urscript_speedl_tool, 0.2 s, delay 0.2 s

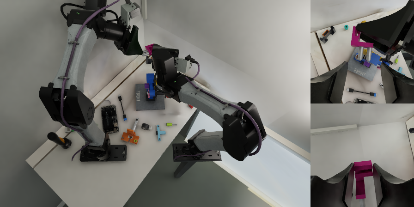R 11 578 557, 5 23 97, 0 97 -23, 32. L -64 530 526, 79 53 31, 47 -18 -87, 58. Camera 837, 1 88 47, 100 -1 0

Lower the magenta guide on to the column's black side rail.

speedl(in_tool([-0.002, 0.000, 0.000, 0.00, -0.01, 0.00]), a=5) # right
rq_move(204) # right
speedl(in_tool([0.000, 0.000, 0.000, 0.00, 0.00, 0.00]), a=5) # left
rq_move(84) # left
